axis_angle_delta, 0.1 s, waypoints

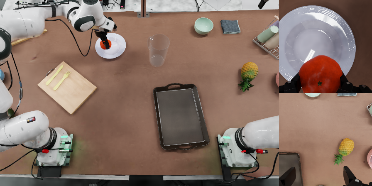R 520 -545 477, -10 1 -99, 8 -100 -2, 89. L 617 262 101, 2 0 -100, -88 -48 -2, 66. Camera -89 14 1026, 36 2 -93, 0 -100 -2

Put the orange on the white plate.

right position: 0.0 0.0 0.0; gripper: 8.9
left position: 3.3 -1.9 -1.0; rotation: -0.01 0.38 -0.92 4.0; gripper: 2.6
